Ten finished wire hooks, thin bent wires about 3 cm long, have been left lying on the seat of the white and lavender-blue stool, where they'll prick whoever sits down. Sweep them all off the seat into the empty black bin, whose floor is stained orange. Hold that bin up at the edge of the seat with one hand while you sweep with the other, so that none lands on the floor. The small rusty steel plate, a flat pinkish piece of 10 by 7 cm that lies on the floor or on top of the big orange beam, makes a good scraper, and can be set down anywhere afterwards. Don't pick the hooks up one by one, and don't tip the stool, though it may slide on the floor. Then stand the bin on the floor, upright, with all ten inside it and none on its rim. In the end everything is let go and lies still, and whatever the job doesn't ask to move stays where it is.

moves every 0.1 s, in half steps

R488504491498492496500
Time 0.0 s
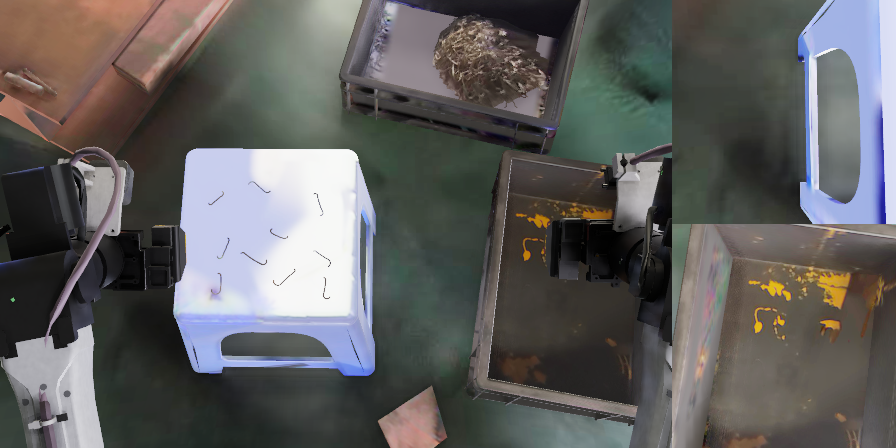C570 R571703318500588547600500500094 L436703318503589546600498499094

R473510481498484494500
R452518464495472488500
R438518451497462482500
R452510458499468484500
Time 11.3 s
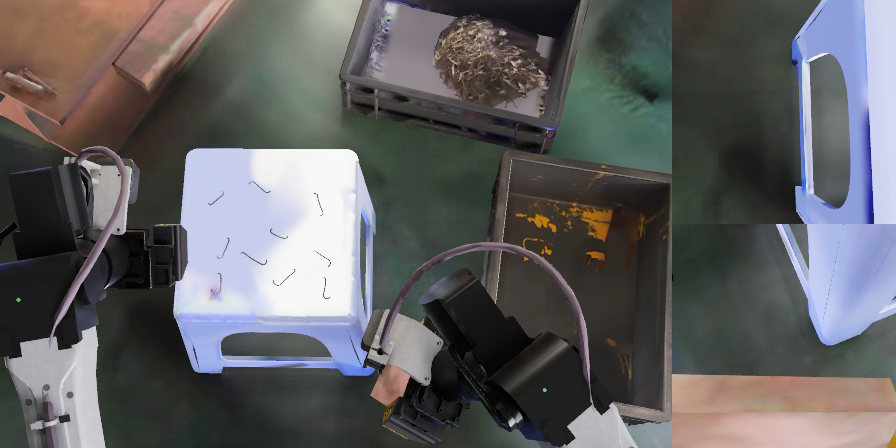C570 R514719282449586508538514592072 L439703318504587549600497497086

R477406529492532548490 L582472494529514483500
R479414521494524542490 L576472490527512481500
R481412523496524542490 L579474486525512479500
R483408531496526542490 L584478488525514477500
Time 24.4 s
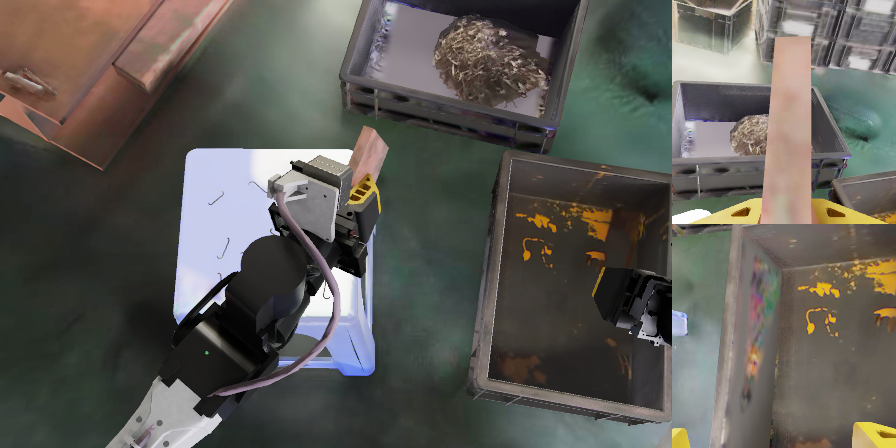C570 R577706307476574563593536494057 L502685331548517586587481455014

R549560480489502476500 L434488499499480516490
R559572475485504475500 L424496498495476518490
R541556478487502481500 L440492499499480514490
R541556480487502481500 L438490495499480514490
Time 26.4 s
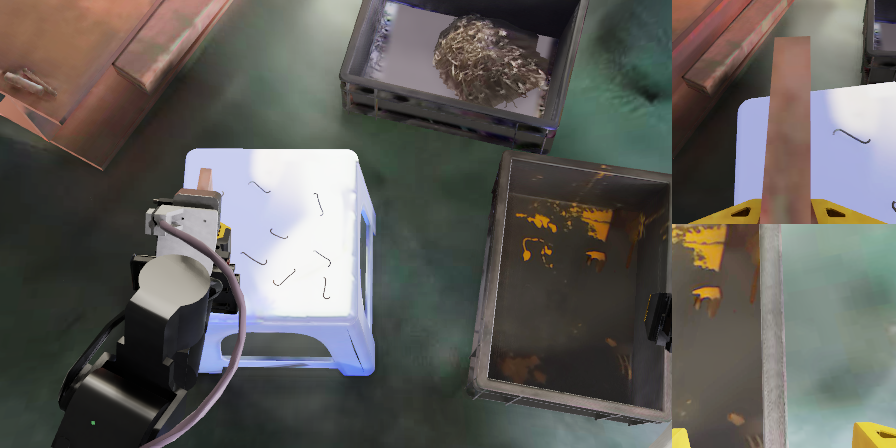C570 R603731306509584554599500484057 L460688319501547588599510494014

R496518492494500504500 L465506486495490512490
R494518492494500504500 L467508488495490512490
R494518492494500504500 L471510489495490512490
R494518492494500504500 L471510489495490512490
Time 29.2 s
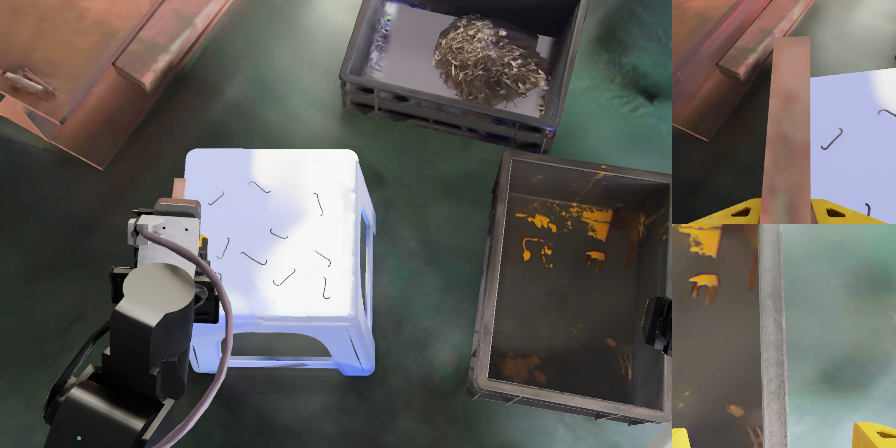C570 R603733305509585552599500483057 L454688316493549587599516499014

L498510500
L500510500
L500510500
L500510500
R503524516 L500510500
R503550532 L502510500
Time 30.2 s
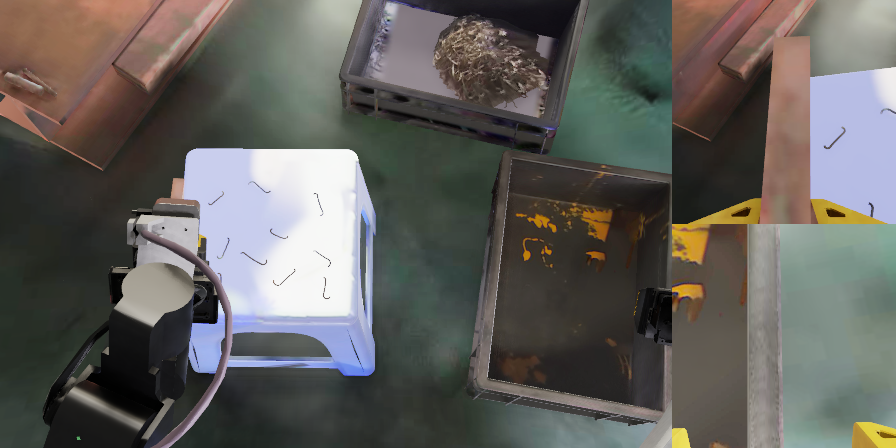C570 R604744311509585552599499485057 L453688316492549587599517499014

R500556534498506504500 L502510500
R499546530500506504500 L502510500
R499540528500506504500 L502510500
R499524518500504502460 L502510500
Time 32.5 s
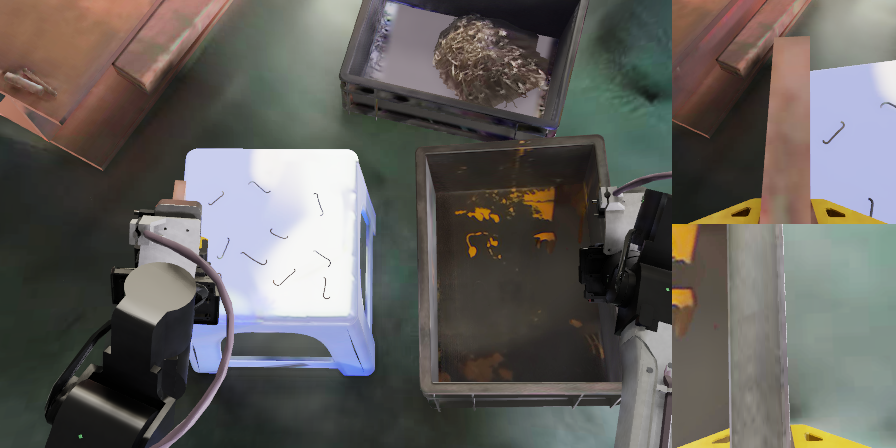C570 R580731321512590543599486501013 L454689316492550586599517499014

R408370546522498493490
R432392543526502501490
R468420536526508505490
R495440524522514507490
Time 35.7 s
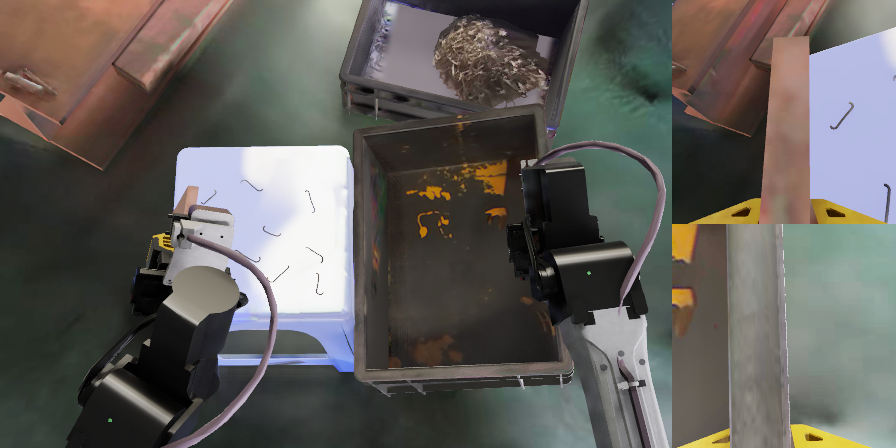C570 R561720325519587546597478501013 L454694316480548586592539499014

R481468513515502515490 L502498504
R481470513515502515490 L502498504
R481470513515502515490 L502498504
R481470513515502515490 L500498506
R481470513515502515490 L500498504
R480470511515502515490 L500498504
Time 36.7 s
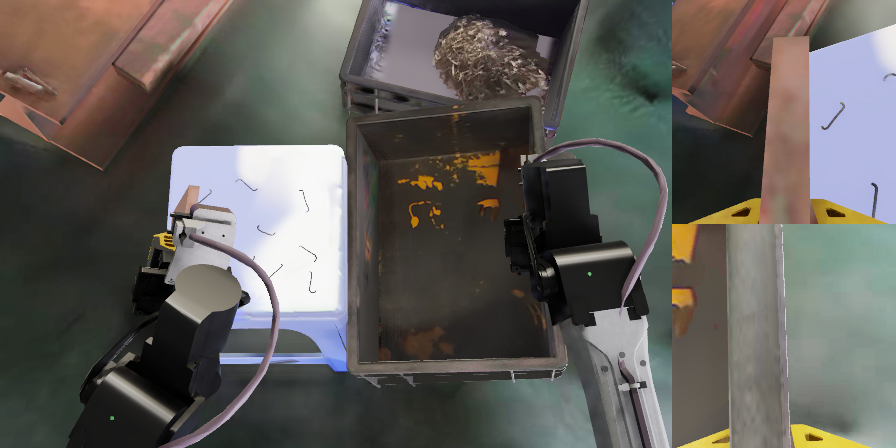C570 R559718326516586549598482500013 L454694316480548585592540499014

R496482502506500506490 L500496502
R496482502506500506490 L500496502
R496482500506500506490 L502496502
R496482500506500506490 L502496502
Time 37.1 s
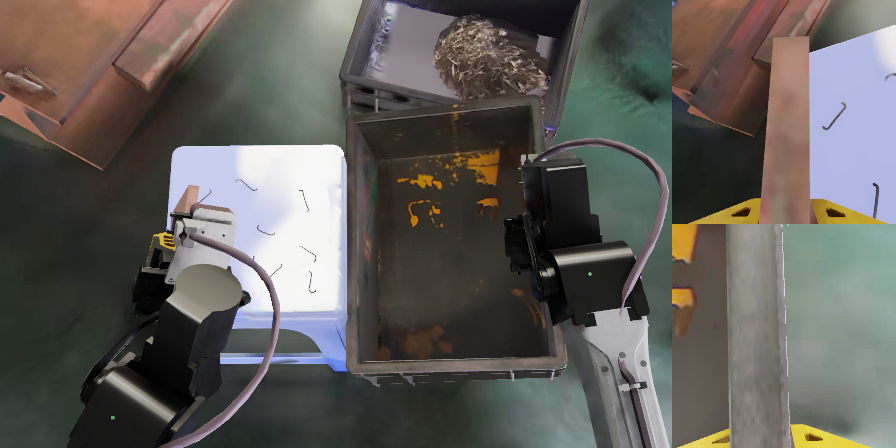C570 R558718326515586549598482500013 L454694316479548585591541500014

R496484500506500504490 L502496502
R498486500506502504490 L500496502
R498486500506502504490 L500496502
R498486500506502504490 L494518504502498500505
R498486500506502504490 L488538507
R498486500506502504490 L488560503494498502500
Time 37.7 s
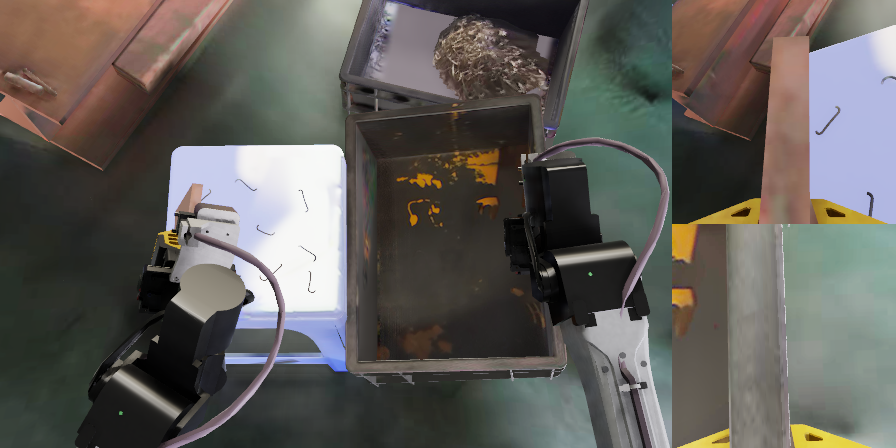C570 R558717327515586549598483500013 L454698318478547585591541500014

R498486500504502504490 L488564497490500504500
R498488500 L518536497494502500500
R500490498 L544518496496502496500
R500496496 L570518497496500494500
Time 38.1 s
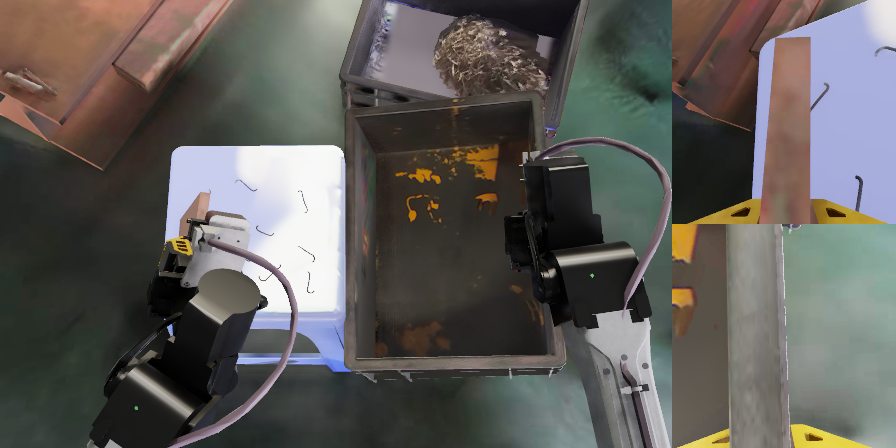C570 R558716327514585551599484500013 L456702318476547585589545501014

R500496496 L586514498495498488500
R500498498 L600514499495500482500
R500496498 L578514500497500480500
R500498496 L578512500497500478500
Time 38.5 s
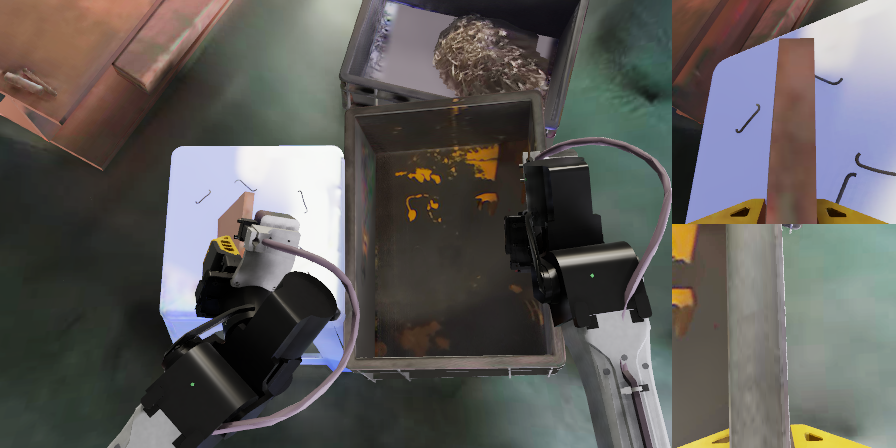C570 R558716327514585551599484500013 L468702318475547585589545501014

R500498498 L586512496495502478500
R500498496 L604514497493502480500
R500498496 L580514498495502482500
L580514498495500480500
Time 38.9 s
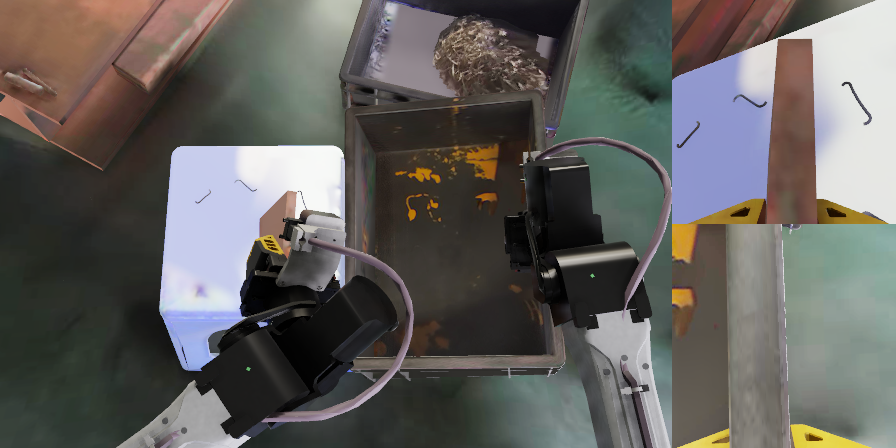C570 R558716327514585551599484499013 L480702318477547585590543501014

L586514496495500480500
L602516495493502482500
L578516494493500484500
L578512494495498482500
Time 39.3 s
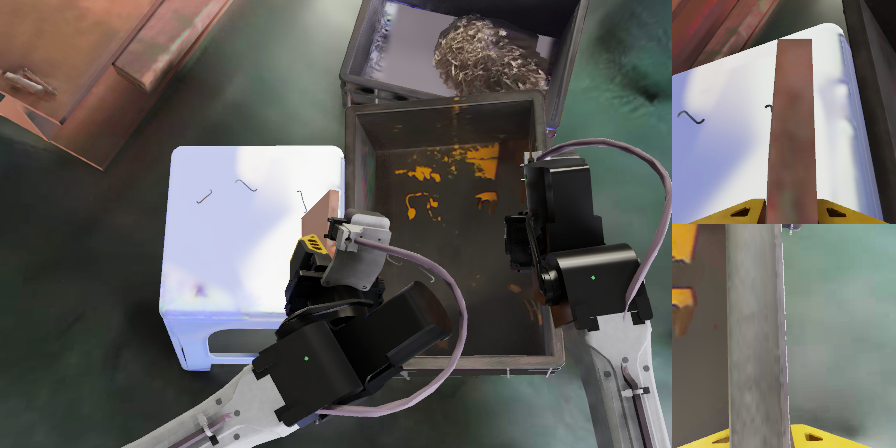C570 R558716327514585551599485499013 L492702318479548585592539500014

L586508494495500480500
L600506495495500480500
L572506495495500484500
L540470498501496476500
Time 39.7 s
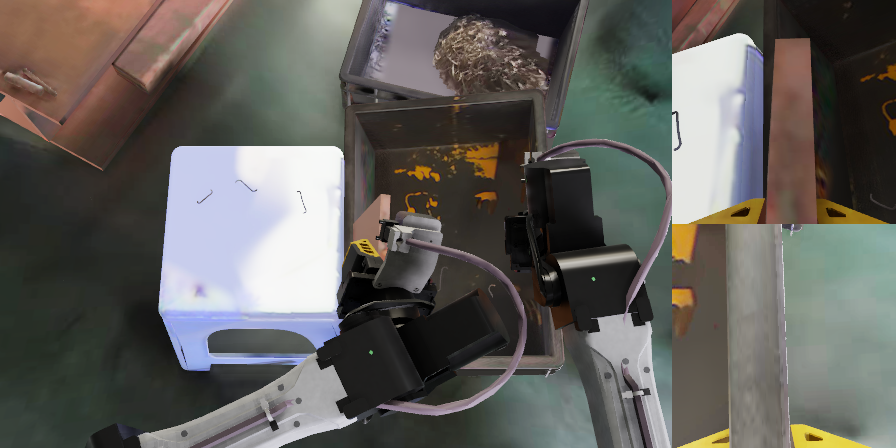C570 R558716327514585552599485498013 L506705317485552584594533497014

L508422504508492468500
L469406511513490471500
L433424517511492483500
L405446518508494496500
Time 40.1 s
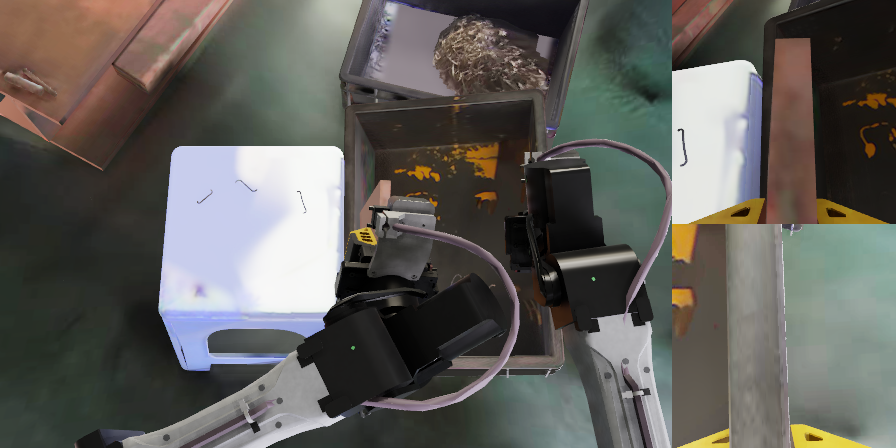C570 R558716327514585552599485498013 L505696319490552585598520499014

L418456512506496500500
L416474512504498508500
L419492520501500512500
L405502524499500518500
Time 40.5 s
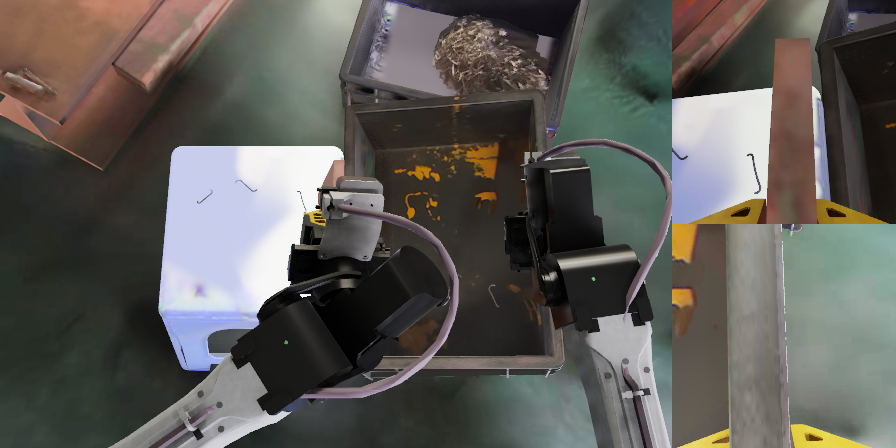C570 R558716327514585552599485498013 L493692323488550586598520502014

L423498516499502516500
L424494512499504516500
L423494516499504514500
L409498522499502516500
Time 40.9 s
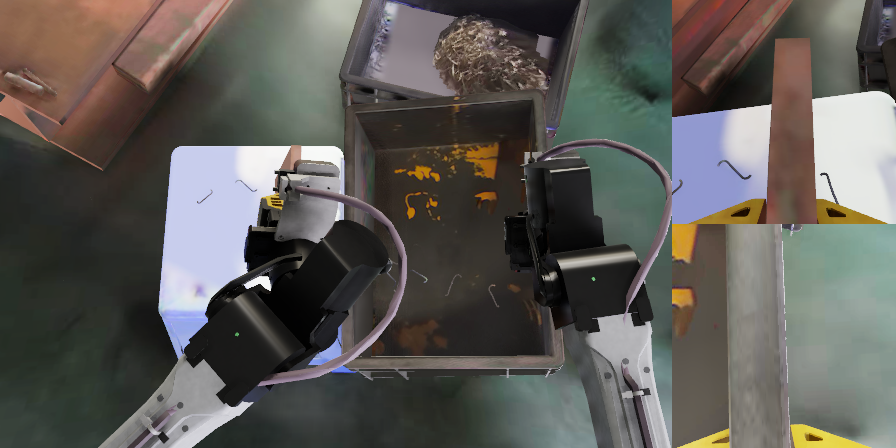C570 R558716327514585552599485498013 L481693328484549585597526503014

L429496513499504514500
L432498511499506514500
L431500515499506514500
L421502518497506514500
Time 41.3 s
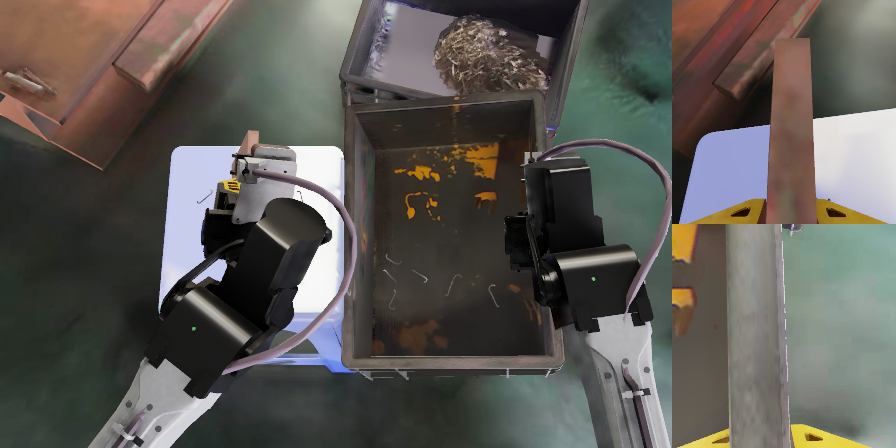C570 R558716327514585552599485499013 L468693333480548585595532504014

L436498511497506512500
L450496508498508510500
L460496508500510508500
L462498506498508506500
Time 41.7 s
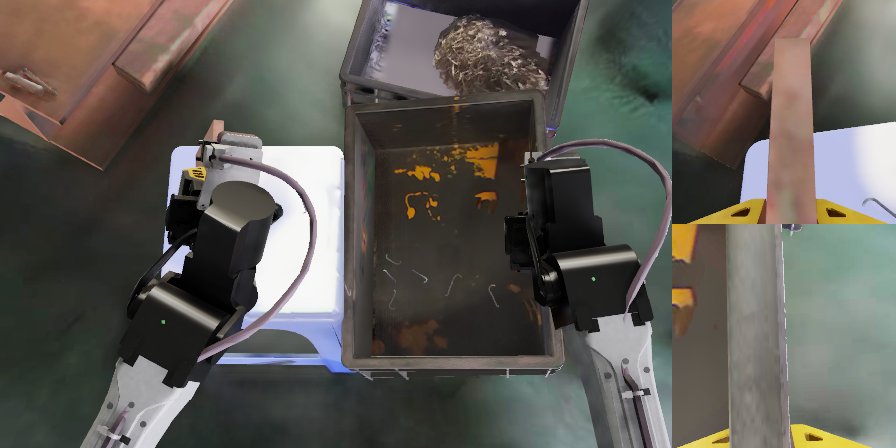C570 R558716327514585552599485499013 L459694336477548584593538504014

L466496502498508506500
L476492501502508502500
L480490499502506502500
L482490497502506500500
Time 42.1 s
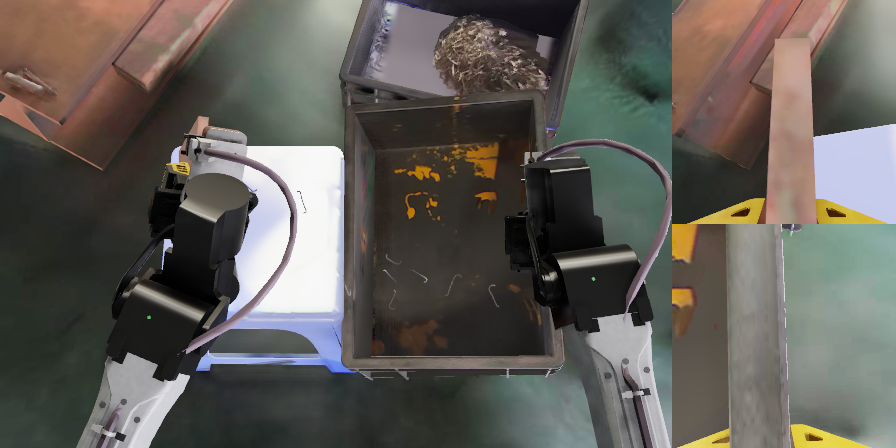C570 R558716327514585552599485499013 L455695337476549584591541502014

L482490499504506500500
L482490499504504498500
L484490497504504500500
L490488494504504498500
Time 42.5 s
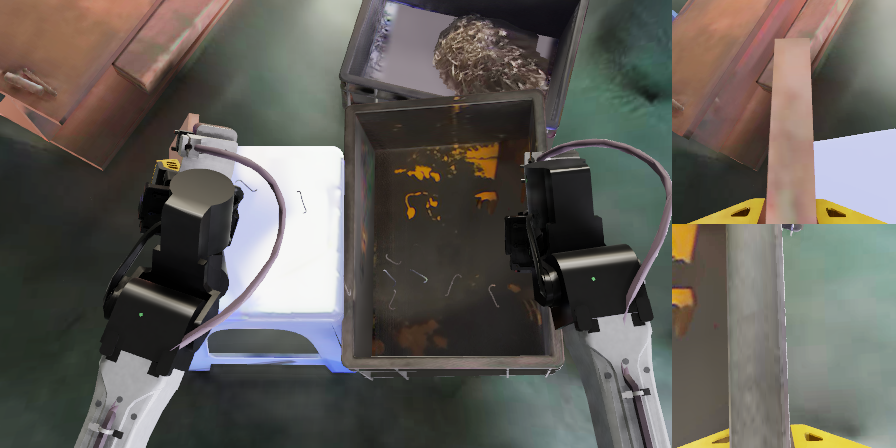C570 R558716327514585552599485499013 L452695338475549584591542502014

L494488494504506498500
L498486492504504496500
L498486492506504496500
L498486492506504496500
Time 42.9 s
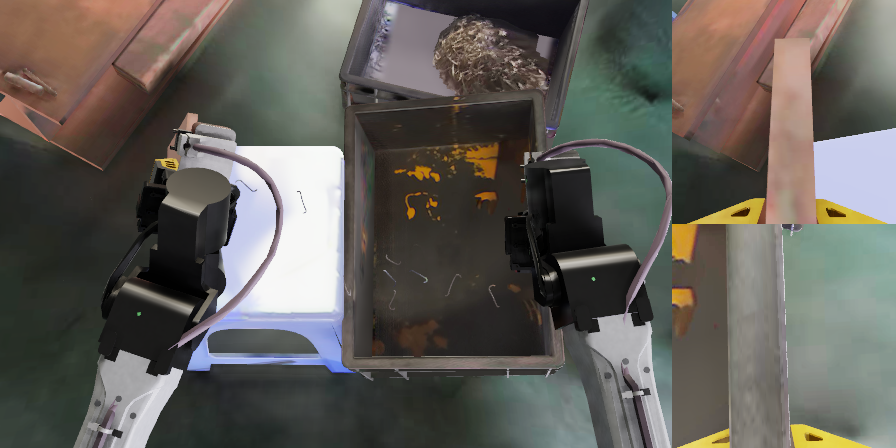C570 R558716327514585551599485499013 L451696339476549584591542501014

L498486492506504496500
L498486490504502496500
L498484490506502496500
L498484490506502496500
L498484490506502496500
L498484490506502496500
L498484490506502496500
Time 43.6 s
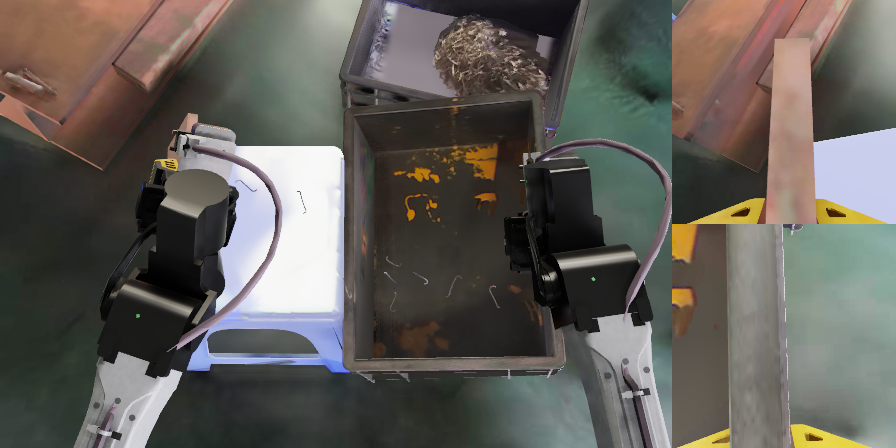C570 R558716327514585551599484500013 L451695338477548584591542501014

L498488492504502496500
L500494498
hold
hold
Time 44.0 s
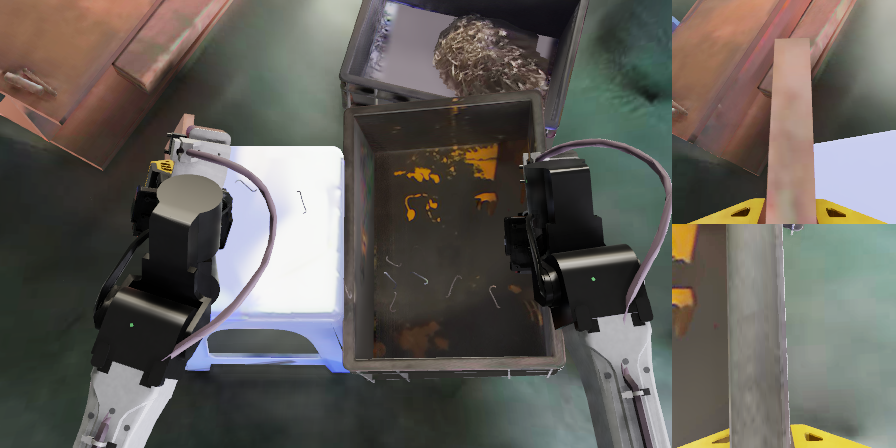C570 R558716327514585551599484500013 L451694337477547585591541501014

hold
hold
L498518502
L498534504
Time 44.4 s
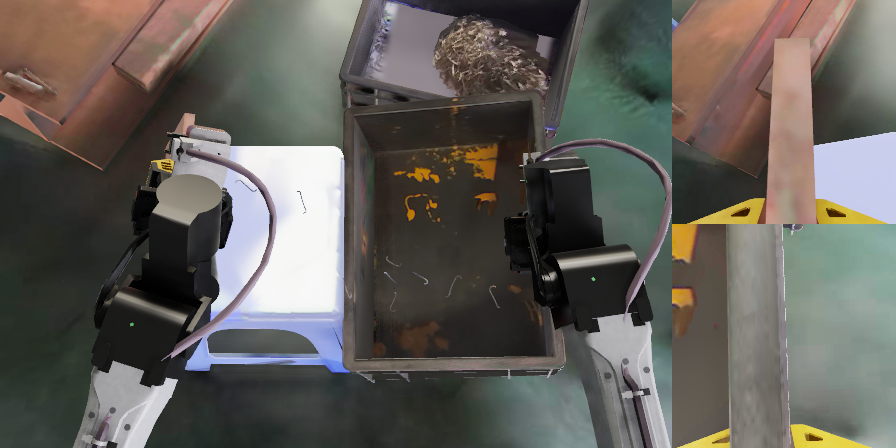C570 R558716327514585551599484500013 L451695338478547585591540502014

L496548502
L496552500
L498546496494504500500
L502542492488504501500
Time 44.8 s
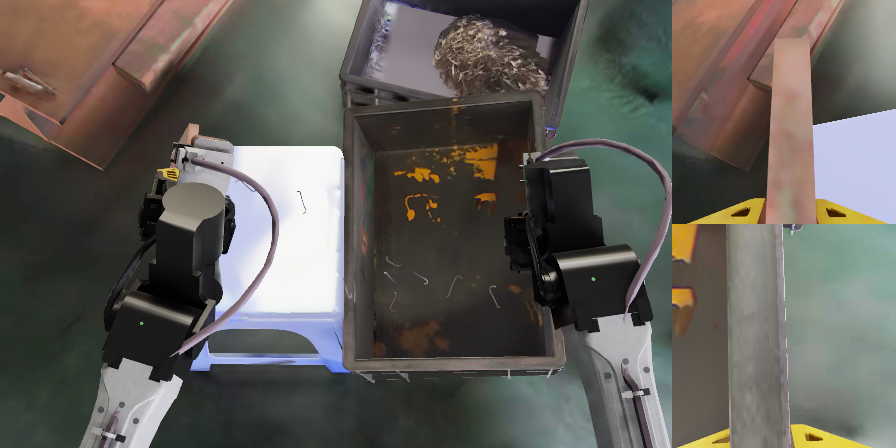C570 R558716327514585551599484500013 L451702338478548585592540501014

L526534493490504500500
L548532494490502500500
L572532495490502498500
L590530500490502494500
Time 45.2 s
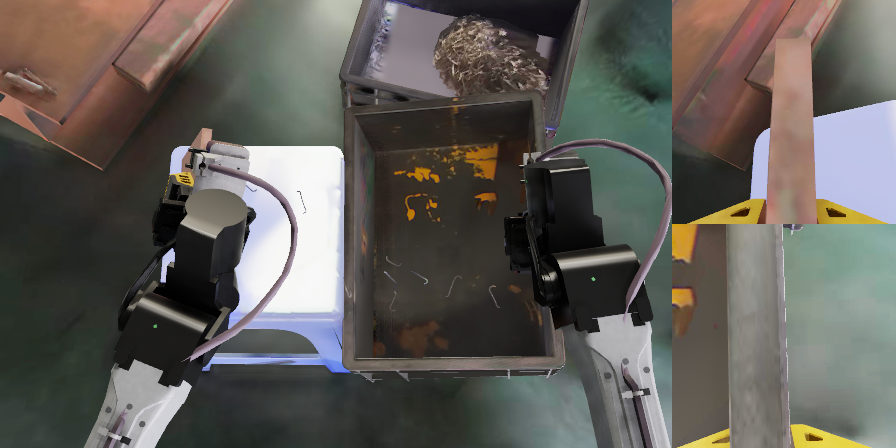C570 R558716327514585551599485499013 L456702337477547585591542501014

L602528503490502492500
L580528504490502490500
L584528504491504488500
L592528504491504488500
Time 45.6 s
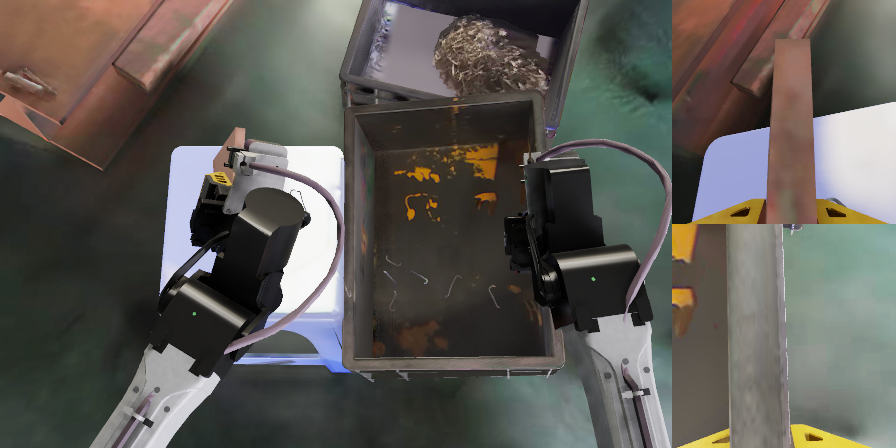C570 R558716327514585551599485499013 L466702337476547585591542503014

L614528505491506488500
L588528504491506488500
L586530502491504488500
L594530500490504490500
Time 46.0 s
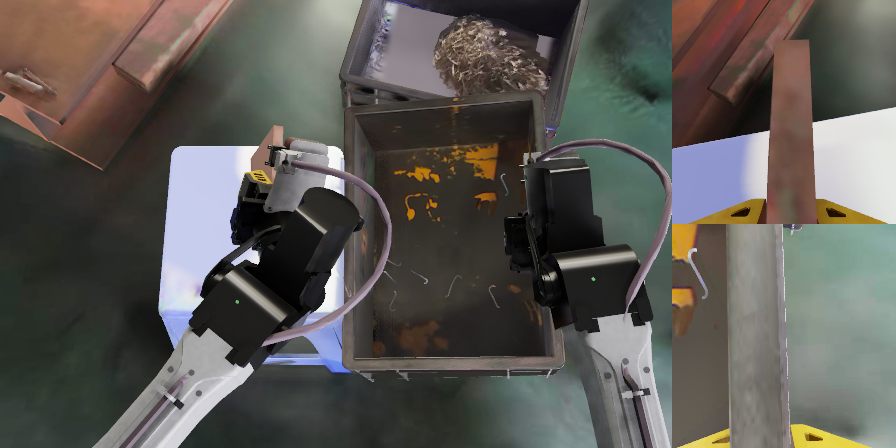C570 R558716327514585551599485499013 L477702338477548585592540502014

L616528501490506490500
L592530502492506490500
L588530500491504488500
L594528500491504488500
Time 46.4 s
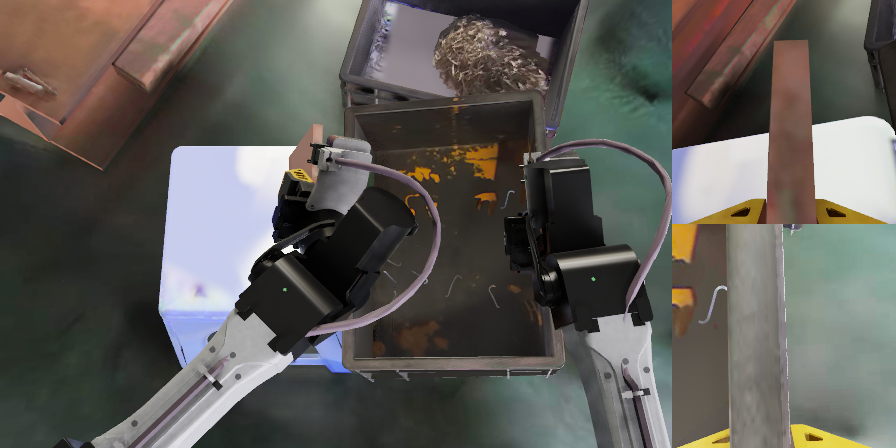C570 R558716327514585551599485499013 L488701338479548585593537502014

L616528499491504488500
L592528498492504490500
L582498494497502480500
L580468492501500470500
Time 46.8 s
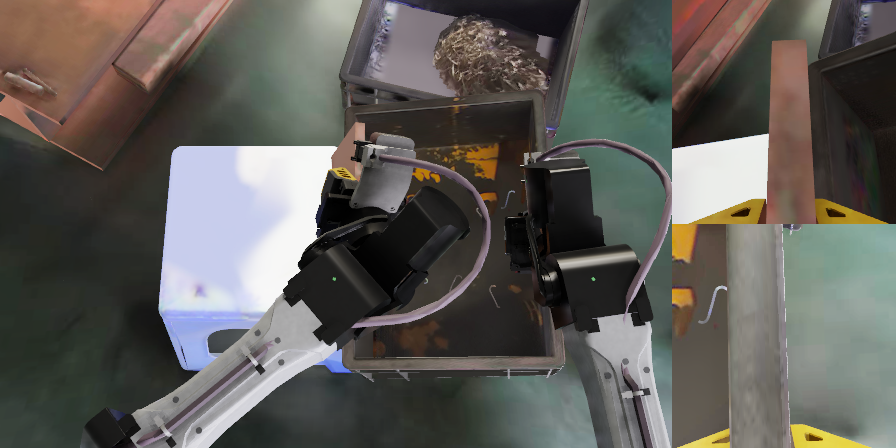C570 R558716327514585551599484499013 L501701338483551584595531500014

L551456472503502474500
L504450456505500484500
L461448446506496496500
L447446432510498502500
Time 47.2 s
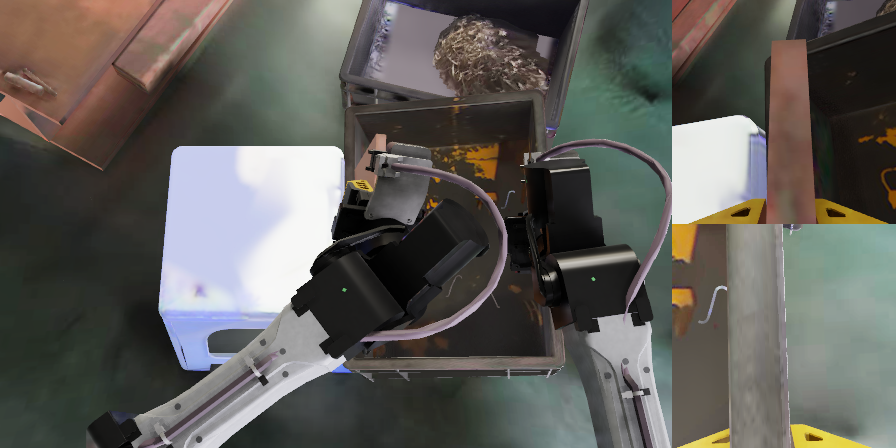C570 R558716327514585551599484499013 L504697332490554583597524496014

L444456421512502505500
L444476415511504514500
L459492444507500516500
L462498448507500516500
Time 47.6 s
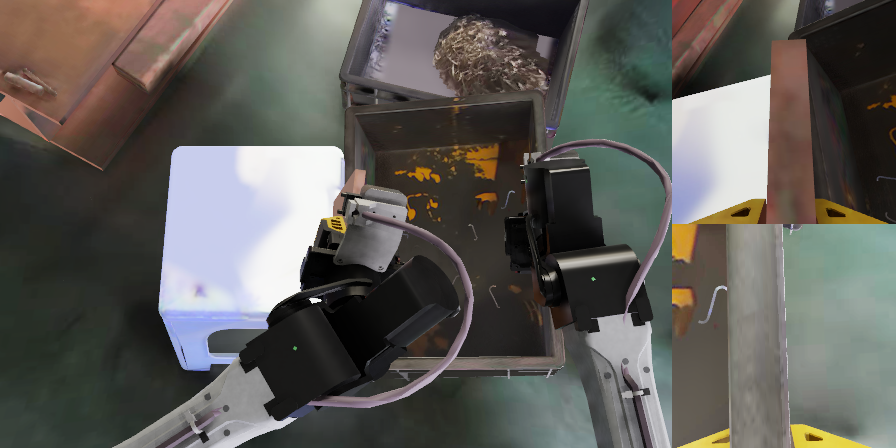C570 R558716326514585551599484499013 L499693320494553585596526491014

L461504440509502520500
L455506428509504522500
L460492448511500514500
L462488462513496511500
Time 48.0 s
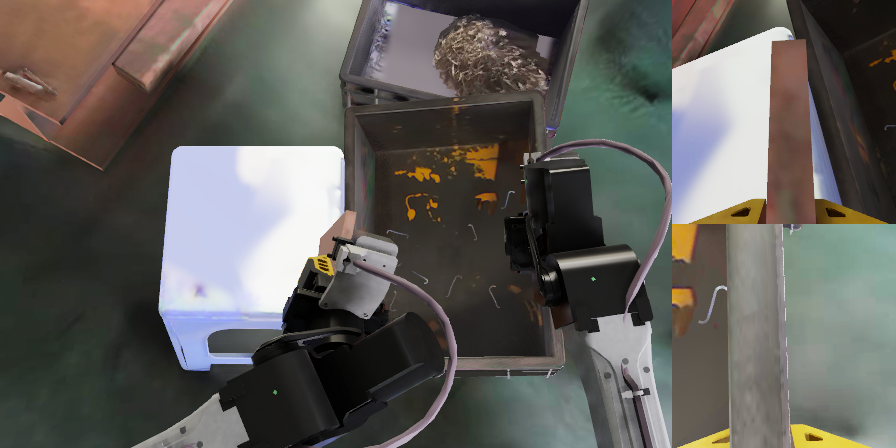C570 R558716326514585551599484499013 L494695309496553585593532484014

L464492466513496513500
L468498465513498513500
L473496473513498511500
L473492479513496511500
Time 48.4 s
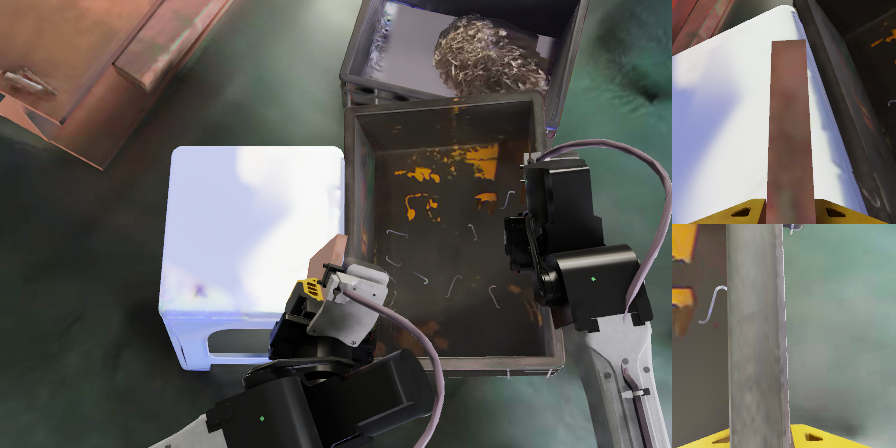C570 R558716326514585551599485499013 L492696303497553585592536481014

L475492483513494511500
L477492487513494511500
L479492489514496509500
L477490489514496509500
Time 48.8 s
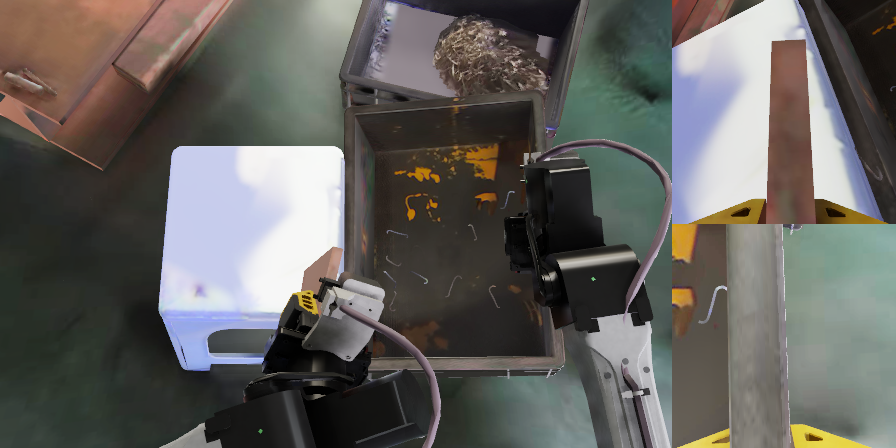C570 R558716326514585551599485499013 L491696300496553585591537481014

L475490489515496511500
L480490495514496509500
L484490501514494509500
L486490505512494509500
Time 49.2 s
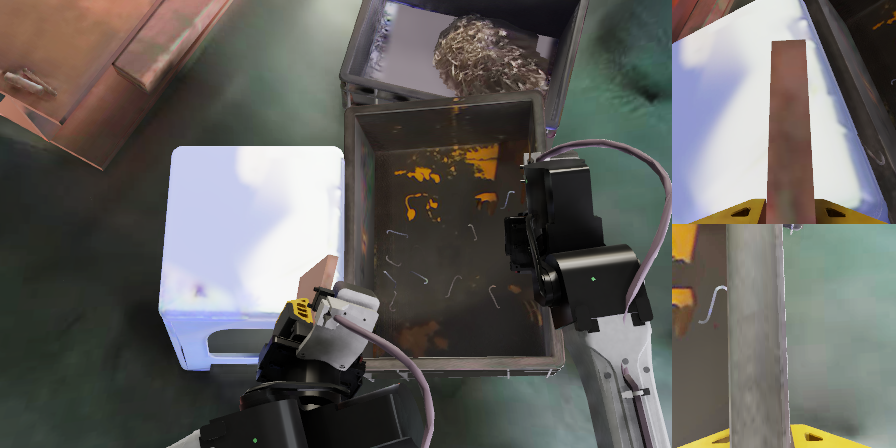C570 R558716326514585551599485499013 L489696298497553585591537481014

L486490505513494511500
L488488505513496511500
L488488507513496511500
L490488506514496509500
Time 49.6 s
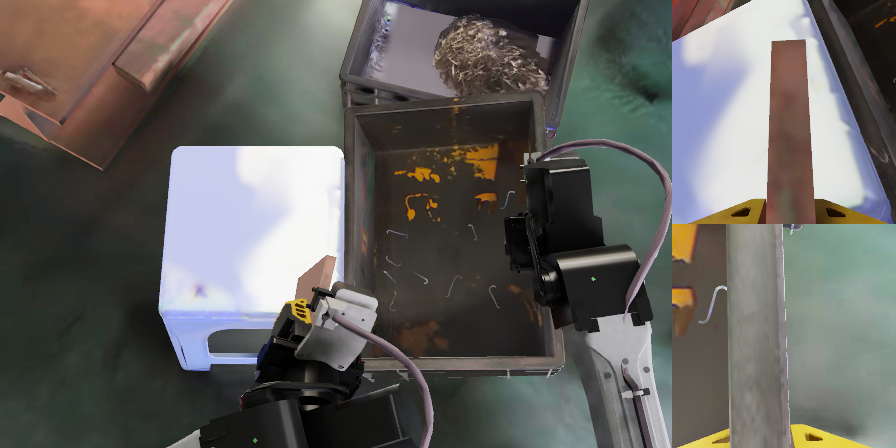C570 R558716326514585551599485499013 L489697298496553585591537481014

L490488506514496509500
L488488507514496509500
L488488507514496509500
L488488507512496509500
L490488506512496509500
L490488506512496509500
L490488506514496509500
L490488506514496509500
L490488506512496509500
L490488506512496509500
L490488506512496509500
L490488506512496509500
L490488506512496509500
L490490504512496509500
L492492504510498508500
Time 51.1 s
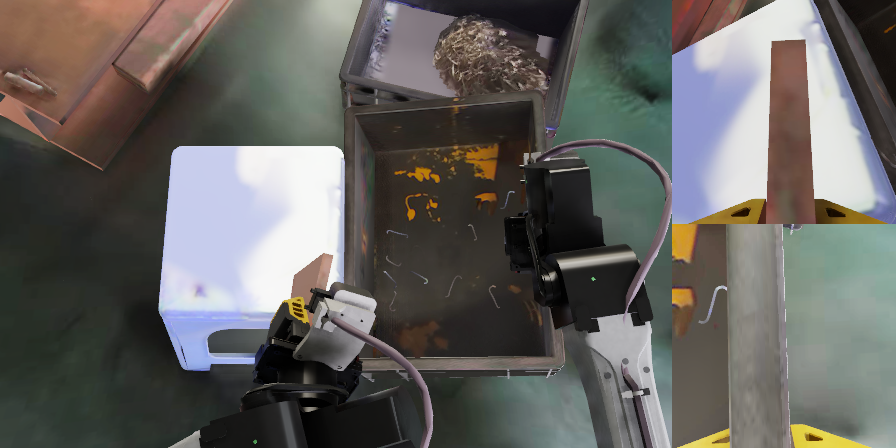C570 R558716326514585551599485499013 L488695299495550587590540483014

L496496504506498506500
L498500502504498506500
L498500502504498504500
L498500502504498504500
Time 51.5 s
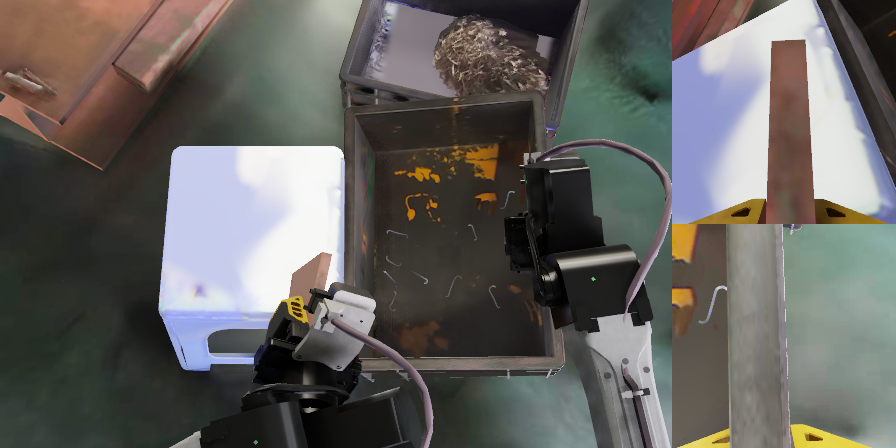C570 R558716326514585551599485499013 L488695299494549587590540484014

R500496500
R500492502
R500486502
R500478502
R498468506
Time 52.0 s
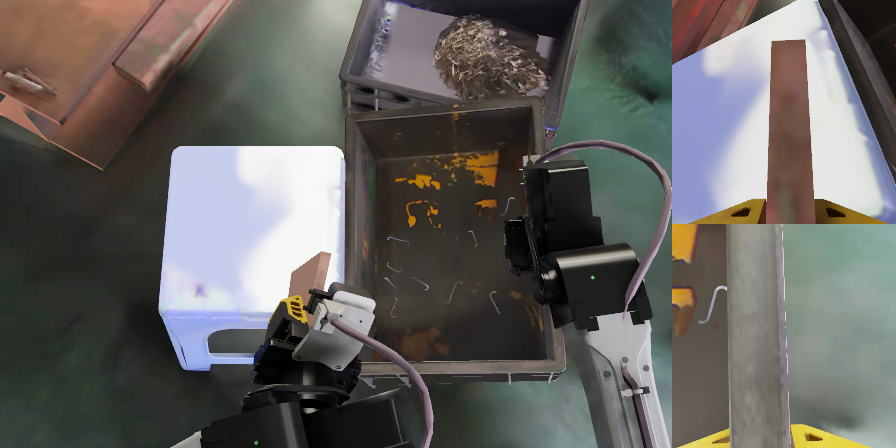C570 R558717325514586548599484500013 L488695299493548588590541485014

R498458510508500502490
R497456512510500502490
R496460510508498502490
R496468508506500500490
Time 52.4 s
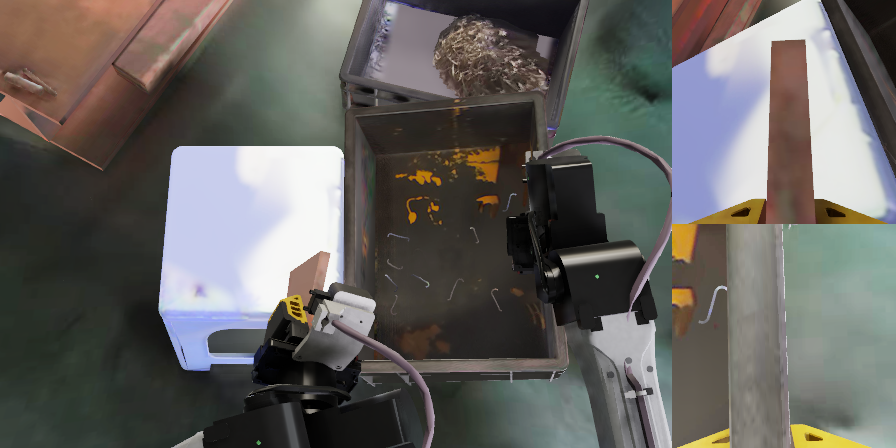C570 R558714325514586549599484499013 L488695299493547588590542485014

R496474510506500500490
R496476510506500500490
R498476510506500500490
R498476510506500500490
